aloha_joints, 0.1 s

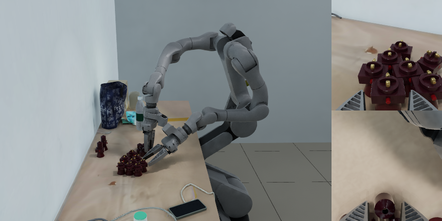R joints 18 15 -121 -59 17 -11 59, 467 176 45, 8 5 -100, 51 86 8, 41. L joints 104 -5 -1 -128 -6 33 20, 480 326 52, 82 31 -49, 35 -94 -1, 56. Camera 552 1782 853, -10 -93 -34, -99 11 0
[1.807, -0.088, -0.026, -2.241, -0.103, 0.571, 0.344, 0.47, 0.305, 0.259, -2.106, -1.023, 0.302, -0.195, 1.023, 0.34]

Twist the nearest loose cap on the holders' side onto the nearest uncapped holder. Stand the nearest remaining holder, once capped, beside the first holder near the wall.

[1.765, -0.072, -0.034, -2.190, -0.137, 0.552, 0.361, 0.47, 0.248, 0.256, -2.071, -0.994, 0.227, -0.191, 1.037, 0.35]
